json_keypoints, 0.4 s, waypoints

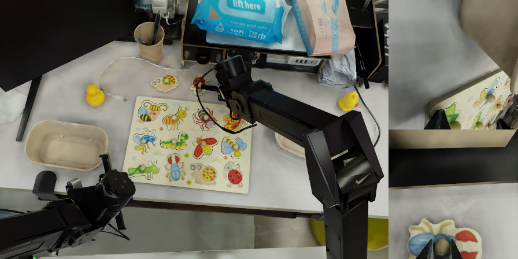R 487 -111 15, 62 -8 -78, -14 -99 -1, 11. L 235 147 19, 63 -14 -76, 77 17 61, 0. Camera -3 -2 850, 40 -1 -91, 3 -100 2
{"right": {"points": [412.6, -102.3, 109.1, 489.0, -95.9, 15.4, 484.7, -126.9, 15.0]}, "left": {"points": [159.2, 163.8, 110.1, 242.9, 148.8, 24.9, 227.4, 145.3, 12.6]}}

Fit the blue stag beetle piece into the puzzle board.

{"right": {"points": [411.2, -103.7, 125.2, 485.7, -102.9, 30.6, 482.9, -122.8, 30.4]}, "left": {"points": [159.1, 163.8, 110.1, 242.9, 148.8, 24.8, 227.4, 145.3, 12.6]}}
